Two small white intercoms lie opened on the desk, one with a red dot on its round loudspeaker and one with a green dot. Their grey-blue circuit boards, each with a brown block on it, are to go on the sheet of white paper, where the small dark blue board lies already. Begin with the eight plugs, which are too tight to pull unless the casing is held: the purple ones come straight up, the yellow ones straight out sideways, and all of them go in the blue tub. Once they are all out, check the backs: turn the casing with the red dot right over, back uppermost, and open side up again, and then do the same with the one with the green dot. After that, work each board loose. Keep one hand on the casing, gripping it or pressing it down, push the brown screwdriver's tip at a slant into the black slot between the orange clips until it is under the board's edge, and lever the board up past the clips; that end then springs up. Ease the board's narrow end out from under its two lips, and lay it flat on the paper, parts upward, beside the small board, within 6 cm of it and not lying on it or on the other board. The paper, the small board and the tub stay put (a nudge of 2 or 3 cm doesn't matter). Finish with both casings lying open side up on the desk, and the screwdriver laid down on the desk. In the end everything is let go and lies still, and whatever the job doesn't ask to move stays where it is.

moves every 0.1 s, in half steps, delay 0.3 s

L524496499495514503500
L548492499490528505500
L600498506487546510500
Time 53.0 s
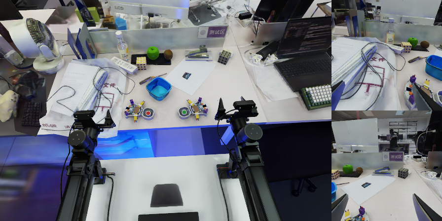C558 R568655363491493599600503509088 L422666357499510599600498501088

L637506514484556513500
L652512521487554512500
L648504526495550509500
L650506530498548506500
L654506531499548504500
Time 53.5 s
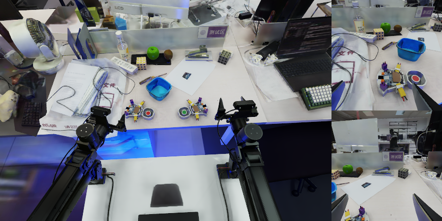C558 R568655363491493599600503509088 L448672358534529590593502464088

L659508532499550504500
L659514532497550503500
L657522528496552502500
L657530525495554503500
L645534523493554505500
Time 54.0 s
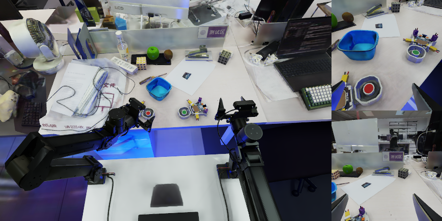C558 R568655363491493599600503509088 L480679364561539569574504433088

L634538519493554505500
L594540509495542506500
L561534502496530505500
L528516500499514502500
L511502499500506500500
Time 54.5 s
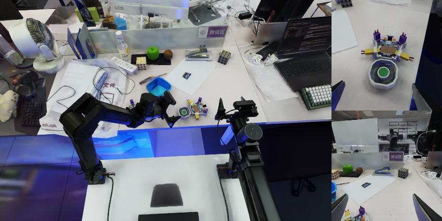C558 R568655363491493599600503509088 L514689370581546536541500409088

L506494500
L506494500
L506494500
L504494498
L504496498
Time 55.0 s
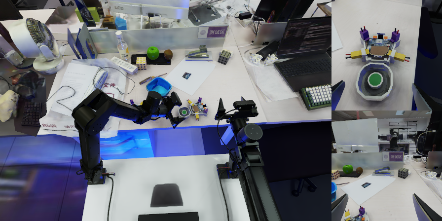C558 R568655363491493599600503509088 L519693371583548528533499406088

hold
hold
hold
hold
L502514507
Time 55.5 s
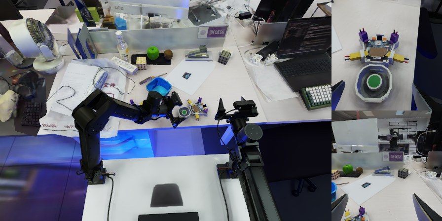C558 R568655363491493599600503509088 L519692370583548528532499405088

L506528515
L507538519501500498500
L512536520
L516532519
L517530514
L512516508
L505504504
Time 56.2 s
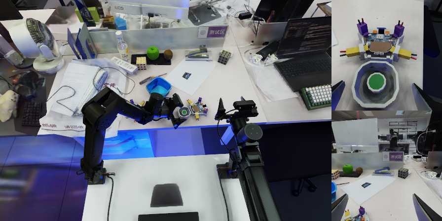C558 R568655363491493599600503509088 L521700373583548527532498405088

L502496504
L499498504
hold
hold
hold
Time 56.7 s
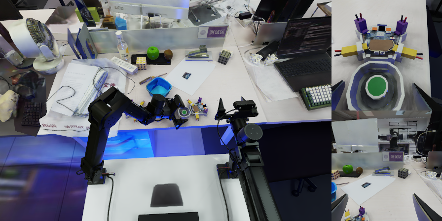C558 R568655363491493599600503509088 L523703374584548527531499405088

hold
hold
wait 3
R493496502488496495460 L500502500502500501460
R486494504476492488460 L500502500502502501460
R457502524454482474460 L501500498500502500460
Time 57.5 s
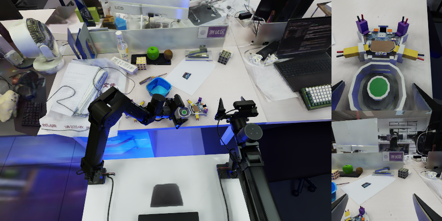C558 R568655363491493599600503509088 L523703374584547528532499405088

R434520541436474464479 L501500498500500500460
R418544559425468458491 L501500498500502500460
R412556570424464454500 L501500498500500500460
R407566573425458455500 L501488498500490500490
R408570572428456458500 L500476497500480500490
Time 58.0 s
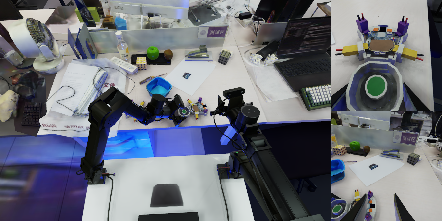C558 R558657369480530593597492523035 L523703375584547528532500405062

R410576566430452462500 L500474497500450500490
R412582561430450462500 L497472500500424497490
R426584547436454467500 L496474505502410494490
R439582532441458474500 L491474508504408493490
R464564512459472484500 L488476511504412493490
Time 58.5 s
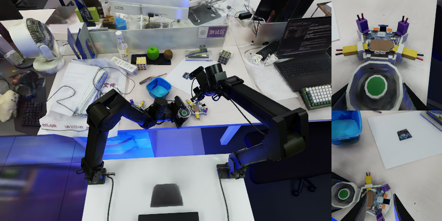C558 R534676390477587544576488564035 L523702371573550546553501415062

R480548499477482491500 L491480508503418490490
R492518494490492497500 L488486505502426491490
R494502498496496502500 L485490503502428494490
R498494496 L483490501504434495490
R498496496 L480492499505438497490
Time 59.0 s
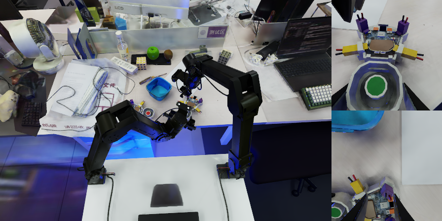C558 R526690396484598514561498580035 L523700370537550579590502456062

R498496496 L480494499505444497490
R498496496 L479492500507448498490
R498496496 L479492500507454501490
L476492501509458502490
L476500501509472505490
